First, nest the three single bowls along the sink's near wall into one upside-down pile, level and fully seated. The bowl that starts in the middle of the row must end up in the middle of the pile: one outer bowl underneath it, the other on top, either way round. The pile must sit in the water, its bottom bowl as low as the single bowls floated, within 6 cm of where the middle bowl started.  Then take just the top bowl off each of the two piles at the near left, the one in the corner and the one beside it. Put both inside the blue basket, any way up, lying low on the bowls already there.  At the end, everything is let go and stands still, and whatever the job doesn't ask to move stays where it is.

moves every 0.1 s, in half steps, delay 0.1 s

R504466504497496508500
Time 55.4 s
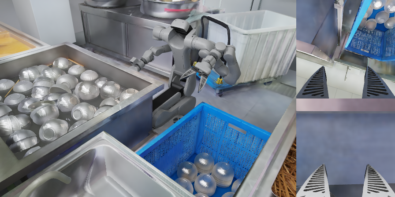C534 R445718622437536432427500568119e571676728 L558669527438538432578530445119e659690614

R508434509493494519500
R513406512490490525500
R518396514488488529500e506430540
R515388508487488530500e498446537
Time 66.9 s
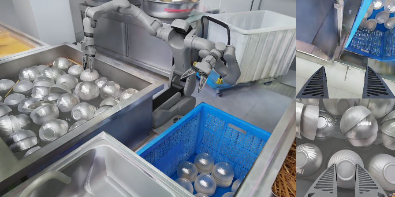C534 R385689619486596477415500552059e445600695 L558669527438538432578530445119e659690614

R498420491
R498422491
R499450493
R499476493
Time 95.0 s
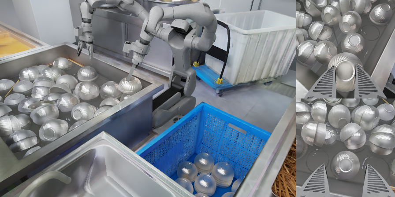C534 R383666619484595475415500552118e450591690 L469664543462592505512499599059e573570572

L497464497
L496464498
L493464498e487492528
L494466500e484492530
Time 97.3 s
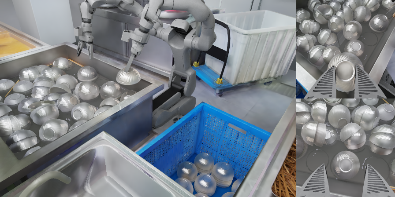C534 R383666619484595475415500552118e450591690 L468647534458591502504500600059e569568579

L571502282506444519490e534526427
L626528263507436517490e545538421
L719566192507410517490e561560397
L679560277504436507490e545546428
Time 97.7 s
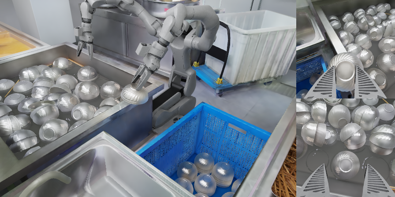C534 R383666619484595475415500552118e450591690 L491649479449584480455494589059e576574564

L657562358507452505490e539542447
L647560383507456505490e532538455
L603548430504472499490e521524473
L513510491
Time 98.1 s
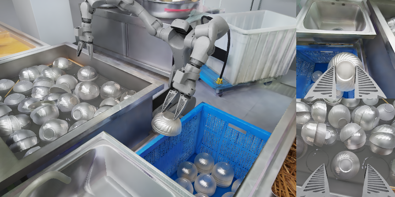C534 R383666619484595475415500552118e450591690 L525661446458584465426491567059e584583552

hold
L501504501
L501504504
L501504504
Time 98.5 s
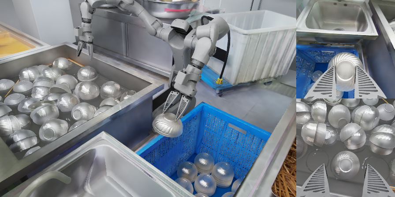C534 R383666619484595475415500552118e450591690 L525661445457583465426490567059e585583551

L500504503
hold
L501522499e505506493
L509576492504498499490e514522480
L521646484509496498490e524546460
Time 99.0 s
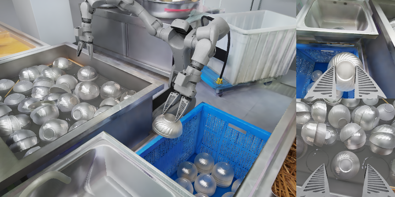C534 R383666619484595475415500552118e450591690 L525665445457584465426490566059e586585550

L530712492513492499490e534570445
L546760507517484501490e550588442
L563784532520476501490e562602443
L581792562521468500490e571612453
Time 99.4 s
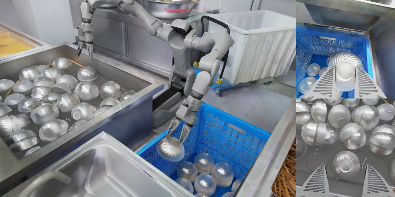C534 R383666619484595475415500552118e450591690 L534714445461587469419484557059e596601540

L598778587523462499490e576612468
L611750607523458496490e576606481
L618714618522456494490e575594495
L609670617520460493490e568576504
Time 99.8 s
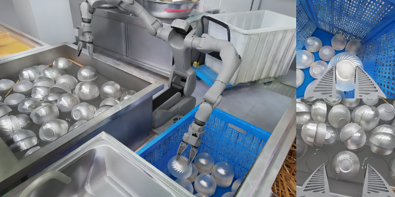C534 R383666619484595475415500552118e450591690 L552759461470591472408480533059e608619535

L590620599515468492490e552556507
L560570565509480495490e532534506
L525530528504492499490e514514504
L507508505
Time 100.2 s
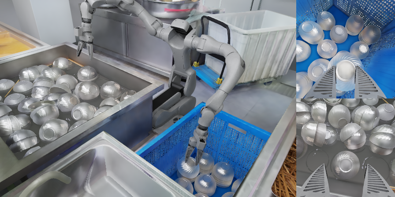C534 R383666619484595475415500552118e450591690 L567780478479595476402482513059e617629535

hold
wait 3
L519518497497500497490e499508499
L567560494492502488490e497530497
L622600499486508481490e500556497
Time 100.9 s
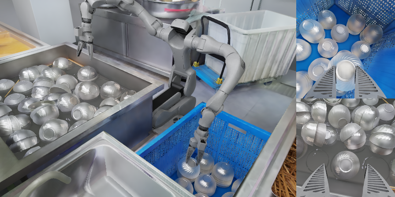C534 R383666619484595475415500552118e450591690 L570783477481595474402483513059e617631535

L651618513484512476490e504568502
L641606527487514479490e507566505
L596570527492510485490e507546505
L547532517498504491490e503522503
